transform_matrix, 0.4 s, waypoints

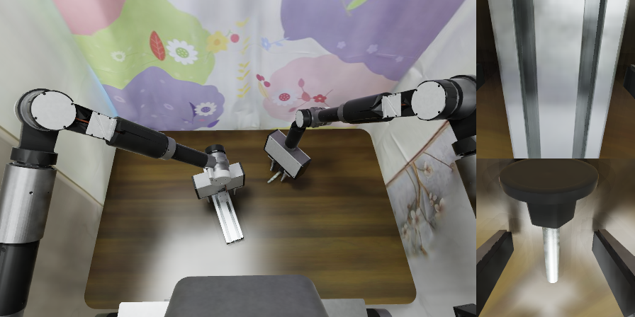R 504 -143 26, -9 11 -99, -78 -63 0, 46. L 418 61 31, -1 0 -100, -30 95 1, 82. Camera 85 6 904, 48 -1 -88, -1 -100 0
right matrix: 0.625 -0.775 -0.090 0.504 -0.768 -0.632 0.108 -0.143 -0.140 0.001 -0.990 0.026; gripper: 0.046
left matrix: -0.953 -0.303 -0.011 0.418 -0.303 0.953 0.003 0.061 0.010 0.006 -1.000 0.031; gripper: 0.082

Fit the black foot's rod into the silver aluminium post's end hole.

right matrix: 0.628 -0.773 -0.089 0.504 -0.766 -0.634 0.108 -0.142 -0.140 0.001 -0.990 0.023; gripper: 0.045
left matrix: -0.950 -0.312 -0.011 0.416 -0.312 0.950 0.005 0.060 0.008 0.008 -1.000 0.025
